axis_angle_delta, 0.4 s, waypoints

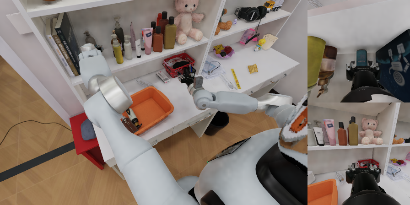R 611 -320 268, 92 -35 -17, -35 -94 0, 56. L 965 120 402, 91 -21 -36, 22 97 0, 71. Camera 86 246 895, 51 -33 -79, -55 -84 0

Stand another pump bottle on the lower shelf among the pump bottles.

right position: 0.0 0.0 0.0; gripper: 5.8
left position: -14.4 3.3 0.8; rotation: -0.75 -0.25 0.61 0.2; gripper: 7.1
